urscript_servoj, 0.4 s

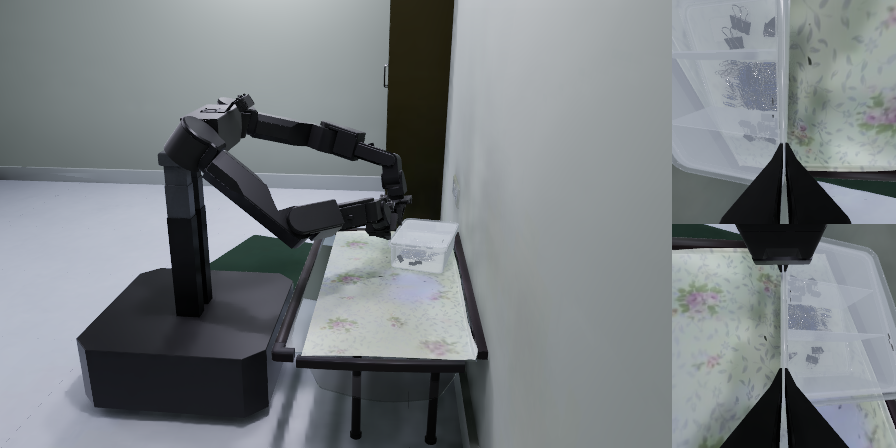R joints -51 2 53 -54 -26 38 44, 545 109 105, 27 58 -77, 96 -21 19, 3. L joints 73 -28 -83 48 7 -66 -16, 580 265 102, 19 -5 -98, -96 21 -19, 2. Camera 598 -1754 828, -12 93 -34, 99 12 0
servoj([-0.8958, 0.0423, 0.9271, -0.9491, -0.4590, 0.6561, 0.7601]) # right
rq_move(249) # right
servoj([1.2661, -0.4880, -1.4568, 0.8362, 0.1156, -1.1547, -0.2830]) # left
rq_move(249) # left

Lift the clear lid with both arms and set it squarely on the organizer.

servoj([-0.8921, 0.0476, 0.9236, -0.9485, -0.4602, 0.6532, 0.7701]) # right
rq_move(255) # right
servoj([1.2647, -0.4752, -1.4578, 0.8263, 0.1142, -1.1559, -0.2792]) # left
rq_move(255) # left
